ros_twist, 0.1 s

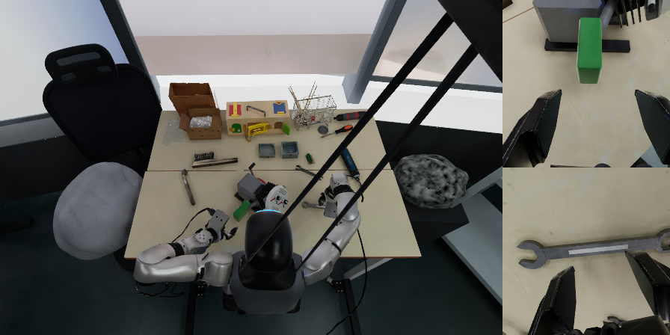R 305 -259 45, 2 4 -100, -12 99 3, 48. L 182 134 126, 63 -47 -62, -59 -80 1, 65. Camera -153 33 1061, 53 2 -85, 3 -100 -1

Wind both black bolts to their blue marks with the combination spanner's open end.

right_twist: {linear: {x: 0.005, y: 0.024, z: 0.004}, angular: {x: -0.01, y: 0.03, z: 2.31}}
right_gripper: {position: 0.048}
left_twist: {linear: {x: 0.000, y: 0.000, z: 0.000}, angular: {x: 0.00, y: 0.00, z: 0.00}}
left_gripper: {position: 0.064}
